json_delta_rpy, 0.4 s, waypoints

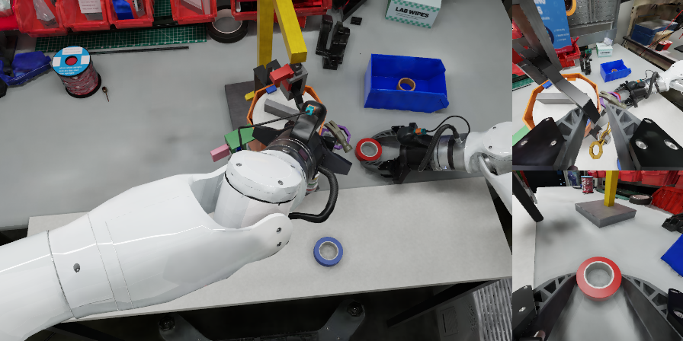R 556 -243 9, 38 72 -58, 88 -47 0, 58. L 460 -78 268, 67 -38 -64, -49 -87 -1, 21. Camera 94 51 899, 44 -4 -90, -8 -100 0

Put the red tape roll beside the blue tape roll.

{"right": {"position": {"x": -1.0, "y": 0.3, "z": 8.7}, "grip": 0.23}, "left": {"position": {"x": -0.3, "y": 2.3, "z": 0.3}, "rotation": {"roll": -0.4, "pitch": -0.1, "yaw": -1.0}}}
